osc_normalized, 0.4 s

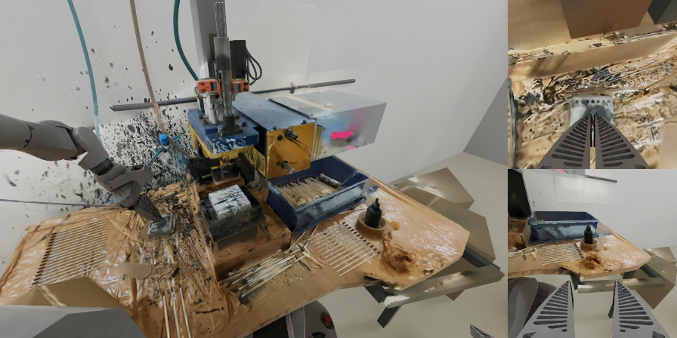R -66 -410 136, 87 2 -49, 8 -99 10, 74. L 287 400 50, 10 -36 -93, -96 -27 0, 4. Base. Camera -236 27 588, 85 3 -53, 3 -100 -1

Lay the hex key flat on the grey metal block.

[0.000, 0.000, 0.000, 0.000, 0.000, 0.000, -0.23, 0.019, -0.005, -0.008, 0.000, -0.006, 0.002, 1.00, 0.000, 0.000, 0.000]
